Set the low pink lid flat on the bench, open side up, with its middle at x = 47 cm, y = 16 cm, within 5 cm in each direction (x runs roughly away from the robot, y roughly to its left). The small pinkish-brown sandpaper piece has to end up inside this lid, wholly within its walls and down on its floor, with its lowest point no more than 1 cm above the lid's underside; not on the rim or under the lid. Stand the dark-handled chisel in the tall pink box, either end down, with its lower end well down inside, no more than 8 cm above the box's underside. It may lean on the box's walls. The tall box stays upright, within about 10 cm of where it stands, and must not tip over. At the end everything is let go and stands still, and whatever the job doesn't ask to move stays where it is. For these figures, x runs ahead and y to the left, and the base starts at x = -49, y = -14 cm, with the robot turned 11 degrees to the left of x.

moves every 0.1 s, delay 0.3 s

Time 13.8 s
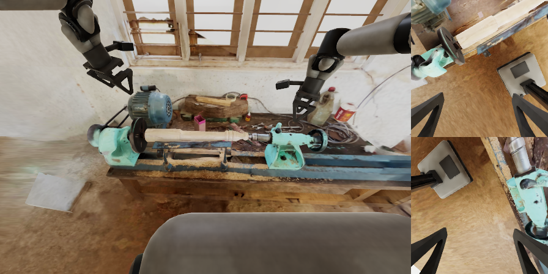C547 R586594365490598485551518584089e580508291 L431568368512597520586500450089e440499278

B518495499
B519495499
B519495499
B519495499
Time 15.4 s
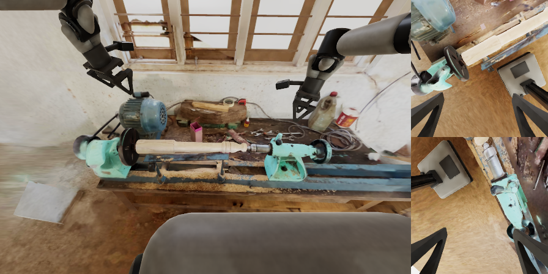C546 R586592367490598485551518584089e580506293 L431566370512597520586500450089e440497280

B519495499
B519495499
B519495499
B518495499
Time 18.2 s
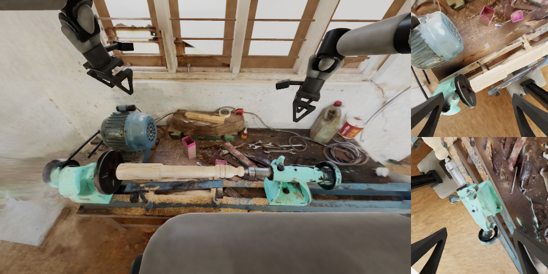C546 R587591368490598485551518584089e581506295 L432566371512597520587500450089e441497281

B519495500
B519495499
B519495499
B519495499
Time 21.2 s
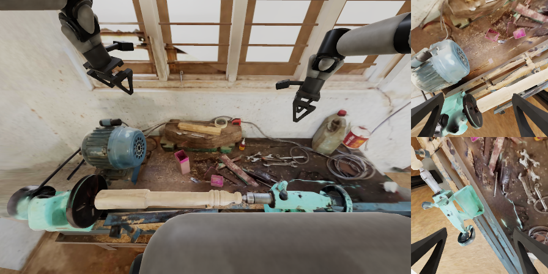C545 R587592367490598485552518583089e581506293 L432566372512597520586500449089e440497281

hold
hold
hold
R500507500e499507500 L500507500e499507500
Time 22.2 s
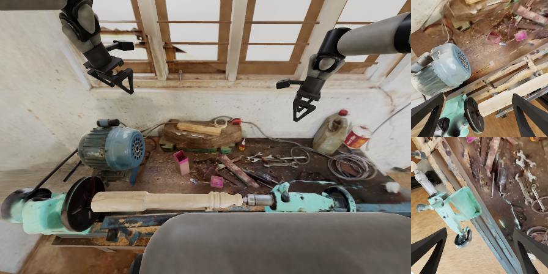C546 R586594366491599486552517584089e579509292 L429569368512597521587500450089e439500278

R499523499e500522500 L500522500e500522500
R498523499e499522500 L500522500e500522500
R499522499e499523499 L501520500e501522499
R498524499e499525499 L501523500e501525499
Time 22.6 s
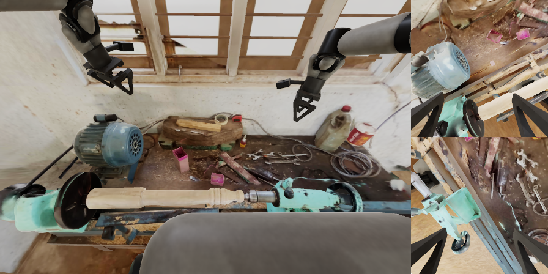C545 R588591366491599486552517584089e581506292 L431566370512597521586500450089e440497279

R498525499e499525500 L501524500e501525499
R498524499e499524500 L500523499e500523499
R498523499e500523500 L499522499e500522499
R498522499e499523500 L500521500e501523499
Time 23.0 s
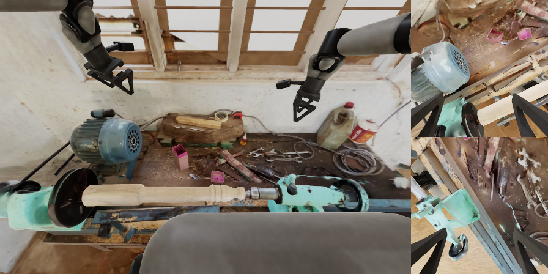C546 R583594365491599486551517584089e577508291 L427569368512597521587500450089e436499277

R498524499e499525500 L501522500e501525499
R498524500e499525500 L501523500e501525499
R499523500e500524500 L501523500e501523499
R498523499e500523500 L500522500e500522499
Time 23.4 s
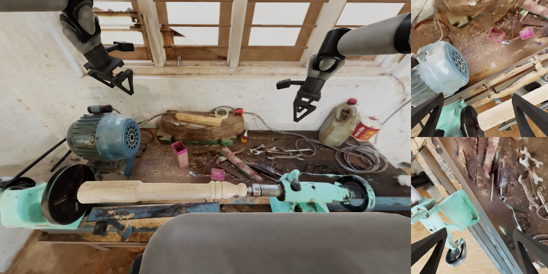C546 R581593367491599486552517584089e574507293 L425568369512597521587500450089e434498279

R498522499e499523500 L500521500e501522499
R499524499e499525499 L501522500e501525499
R498525499e499525500 L500523500e501524499
R498524499e499523500 L500522499e500523499
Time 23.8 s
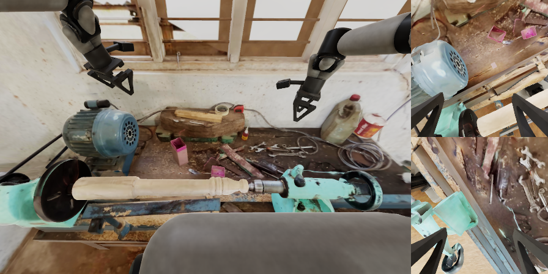C546 R586594367491599486551517584089e581509292 L430569368512597521587500451089e440500277

R498522499e499523500 L500521500e501523499
R498523500e499525499 L501522500e501525499
R499525499e500525500 L501523500e501525499
R498524499e500523500 L500522500e501523499
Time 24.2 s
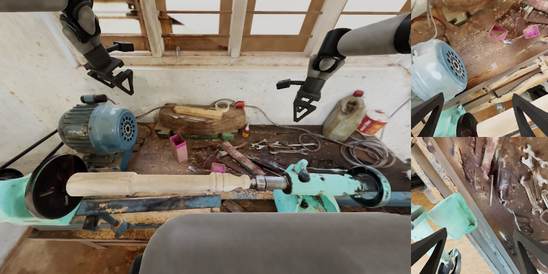C546 R588594366491599486552517584089e581509292 L431569370512597521586500450089e440500279

R498523499e499522500 L500522500e500522500
R498522499e499522500 L499522500e500522499
R498521499e499523500 L500520500e501522499
R498524500e499525499 L501523500e501525499
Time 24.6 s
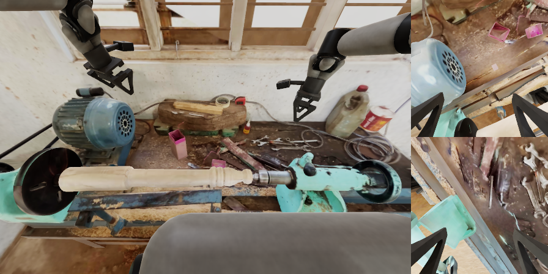C546 R585595368491599486551517584089e578510294 L428570370512597521587500451089e438501280

R498526499e499526500 L501524500e501525499
R498524499e500524500 L500523500e500523499
R498523499e500523500 L499522500e500522499
R498522499e499523500 L500520500e501522499
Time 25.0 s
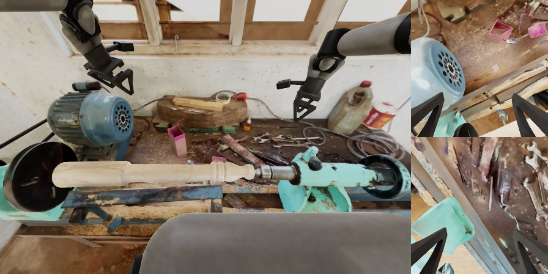C547 R588596365491599486552517584089e581511291 L431571368512597521587499450089e440502278

R499518499e499519500 L501516500e501518499
R499512499e499513500 L500512500e501512499
R498507499e499507500 L500506500e501506499
R498506499e499506500 L500504500e500505499
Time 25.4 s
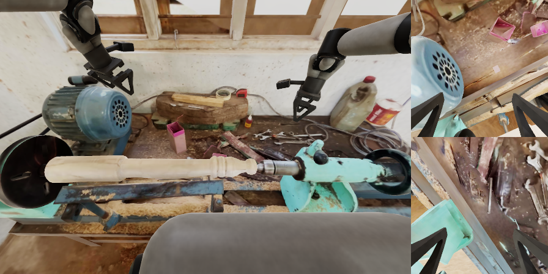C545 R588590365491599486552517584089e581503291 L432565368512597520587499450089e440494278

R498506499e499506500 L501504500e500505499
R498506499e499506500 L500503501e501506499
R498505500e499507499 L501504500e502506499
R498506499e499508499 L501505500e502507499
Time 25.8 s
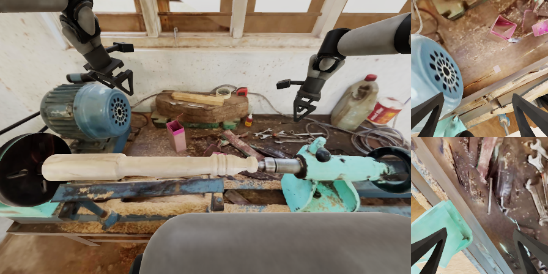C546 R586591370491599486551517584089e579506296 L429566372512597521587500451089e438497282

R498507500e499508500 L500507500e501508499
R498506499e500505500 L501504501e500505500
R498505499e500505500 L501503500e500505500
R498505499e499505500 L501503501e501505499
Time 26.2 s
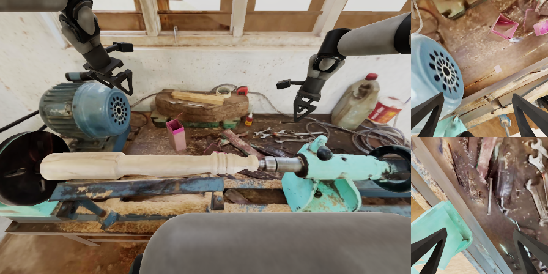C546 R586591370491599486551517584089e579505296 L429566372511597520587500451089e438496281

R498505499e499506500 L502503501e501506500
R498505500e499506500 L501504500e501506499
R498505500e499507499 L501505500e501507499
R498506500e499508499 L500505500e502508499
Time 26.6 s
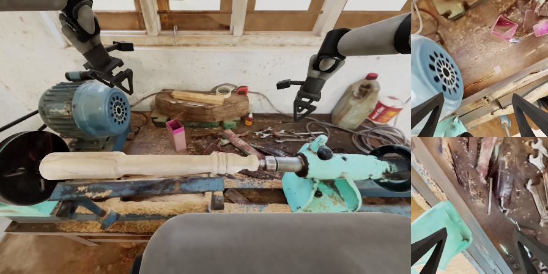C546 R586591370491599486552517584089e579506296 L429565372512597521587500451089e438496281

R499507499e499508500 L500506500e501508499
R499506499e499506500 L500504500e500505499
R498505500e499505500 L500503500e501505500
R498504499e499504500 L501503500e501504500
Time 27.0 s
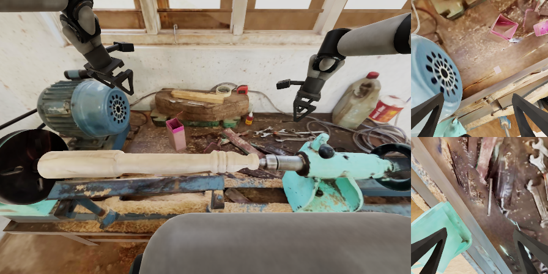C546 R589591366491599486552517584089e582506292 L432566369512597520586500450089e441496279

R498503499e499504499 L501502501e501504500
R498502500e499504499 Le501504500
R498503500e499504500 Le501503499
R498503499e499504499 Le501503499
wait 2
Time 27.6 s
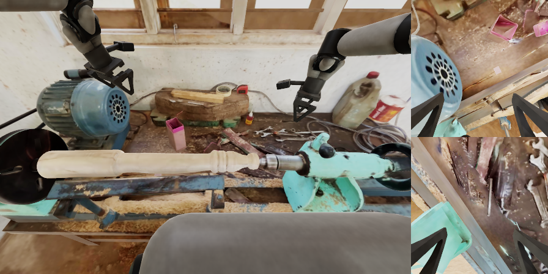C546 R589591366491599486552517584089e582506292 L433566369512597521586500450089e441496279

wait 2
R503509498500499500489
R507516495500499500489
R514531491500500500482
R520540488500501500489
R526552483499501500483
R527558480499500500490
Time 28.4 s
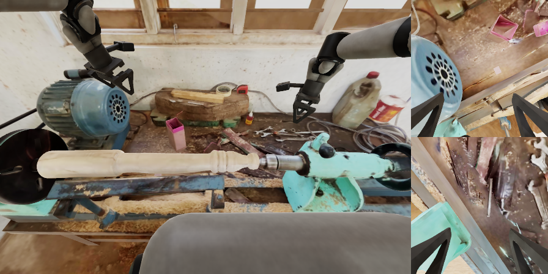C546 R590594365491599486551517584075e583507292 L433566369512597521586500450089e441496279

R529561480499500500483
R530560480499500500489
R530556482499501499483
R528553482499501499490
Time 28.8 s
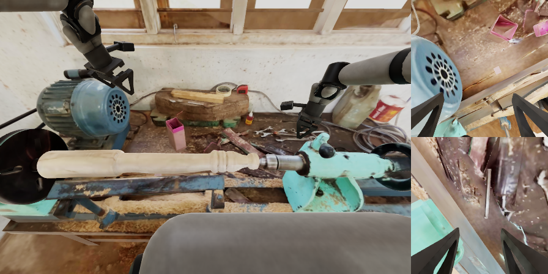C546 R599616359490599486551517585051e589517293 L433566369512597521586500450089e441496279

R522545487500500500495
R518539489
R514528493
R509522495
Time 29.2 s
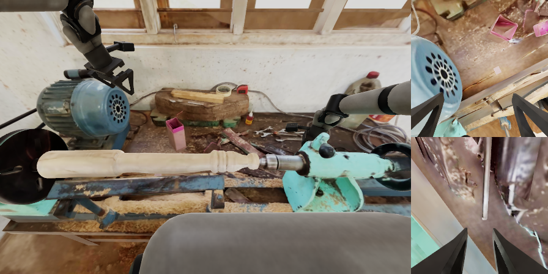C546 R609634353491598485551518584033e592527294 L433566369512597521586500450089e441496279

R502512499
R500505501
R499501502
R499501502
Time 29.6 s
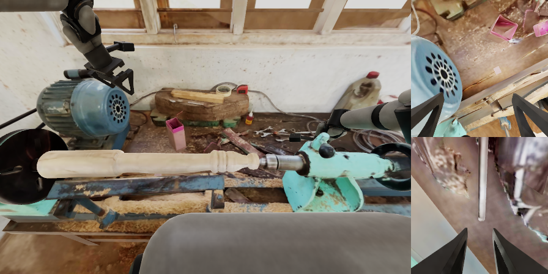C546 R615645349491598485552518584033e592535295 L433566369512597521586500450089e441496279

R500501502
R500501502
R499501502
hold
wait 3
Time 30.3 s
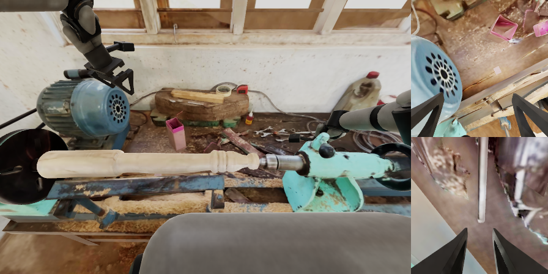C546 R614645350491598485551518584033e592536295 L433566369512597521586500450089e441496279

hold
R501509500
R502517499
R499524496
R496526494
R496520496
R497514497
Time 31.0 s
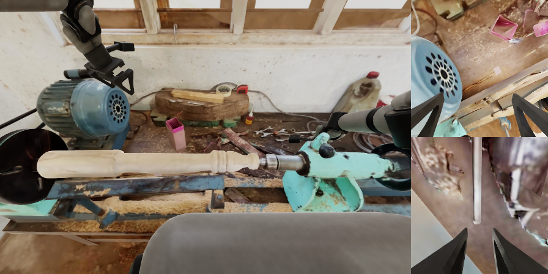C546 R616649350491599486552517584033e590540296 L433566369512597521586500450089e441496279

R499508498
R499505499
R500504500
R500504500
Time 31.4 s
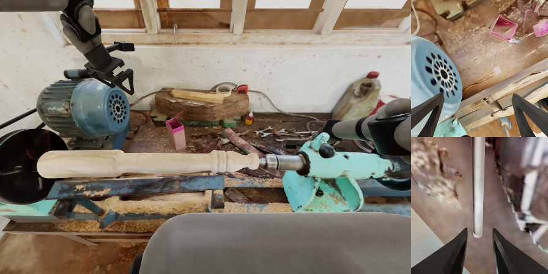C546 R615655349491599485551517584033e589545297 L433566369512597521586500450089e441496279

R499503498
R498502498
R499501499499500500466
R499501499499500500466
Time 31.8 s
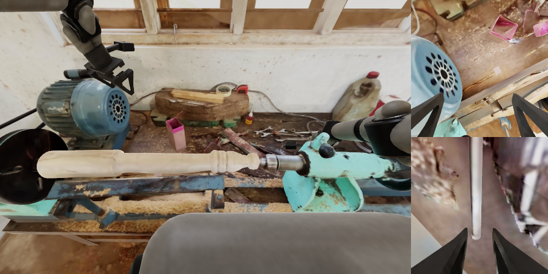C546 R615655349491599486551517584033e588545297 L433566369512597521586500450089e441496279

R499502499499500500480
R500502499
R499502498
R499502498
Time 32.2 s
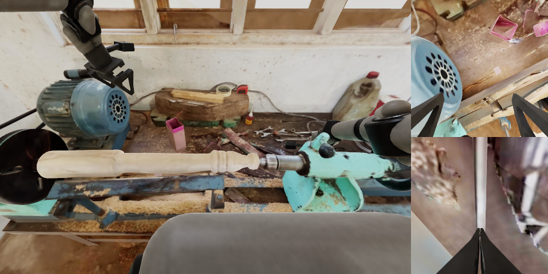C546 R615655350491599485551517584000e588545297 L433566369512597521586500450089e441496279

R498502499
R499502498
R499502498
R498502499
hold
R499502499
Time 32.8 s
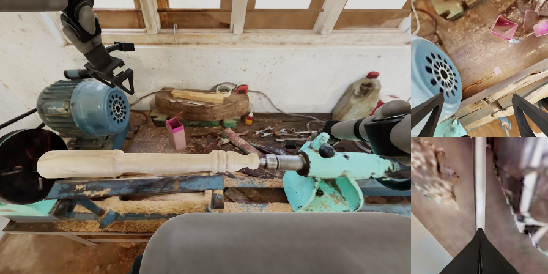C546 R615655350491599486551517584000e588545297 L433566369512597521586500450089e441496279

R499502499
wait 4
R500501499501500499534
R500501500502500498534
R500501499505500495526
R505498503509500492507
R506497502509500492500
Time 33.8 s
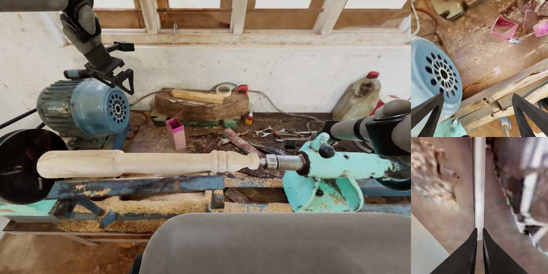C546 R613656349492599486551517585026e589544297 L433566369512597521586500450089e441496279

R507496504508501492500
R507496503505501494500
R506496503502500497500
R506496502
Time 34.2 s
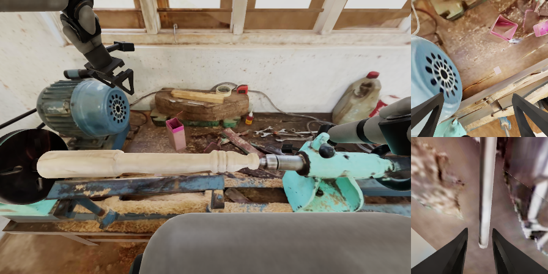C546 R612657349500600495551505586032e591542295 L433566369512597521586500450089e441496279

R506496503
R506496503
R506496503
R505497502
R504498501
hold
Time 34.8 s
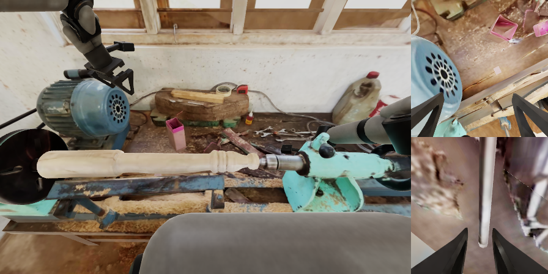C546 R613657349503600497551501586033e592541295 L433566369512597521586500450089e441496279

hold
hold
hold
R500502500
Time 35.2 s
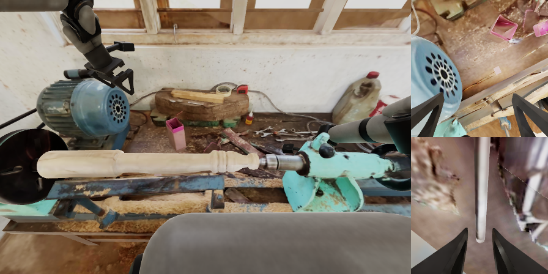C546 R614656349504600497552500586033e592540295 L433566369512597521586500450089e441496279

R500504501
R500504501
R500504501
R498504500
R498504500
R498503500500500501467
R499503500500500501467
R499503500500500500480
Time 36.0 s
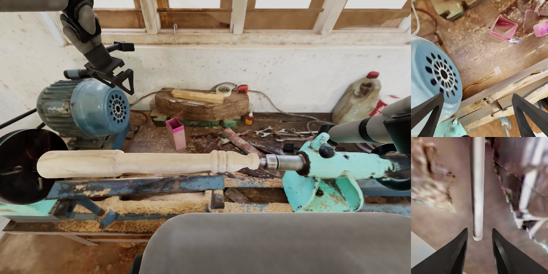C546 R615656349504600498552500585033e592540295 L433566369512597521586500450089e441496279

R499503499500500500490
R499503499500500500490
R499503499500500500490
R499503499
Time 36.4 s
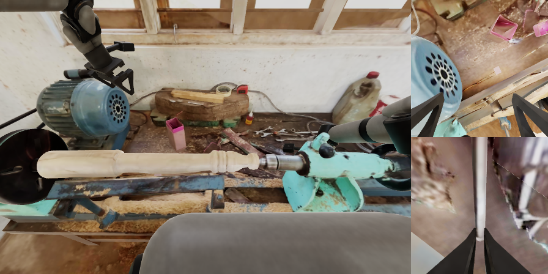C546 R615656350504600498552500585010e592540295 L433566369512597521586500450089e441496279

R499503499
R499502499
R499502500
R499502500
R499502500
R499503500
R499503499
R499503499
R499503499
R499502499
R498503499
R499502499
R499502499500500500514
R499502499500500500514
R499502499500500500512
hold
R499499502
hold
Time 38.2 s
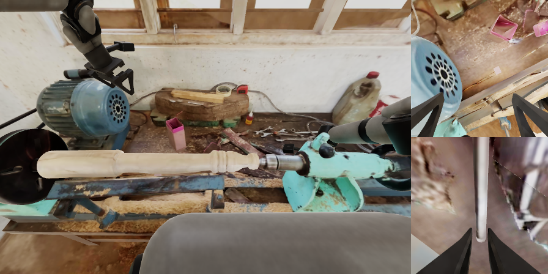C546 R615657349505600498552500585021e592541295 L433566369512597521586500450089e441496279

hold
R500501501
R500502501
R501502501
R501502501
R503502500
R502502499
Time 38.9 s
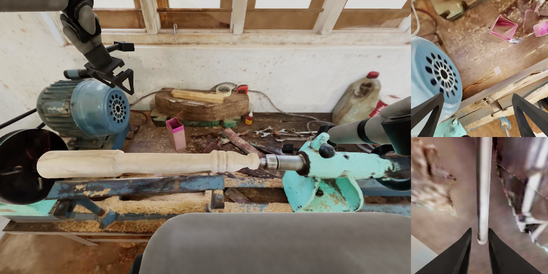C546 R614657349504600498552500586022e592541295 L433566369512597521586500450089e441496279

R501502499
R501502499
R501502499
R501502499
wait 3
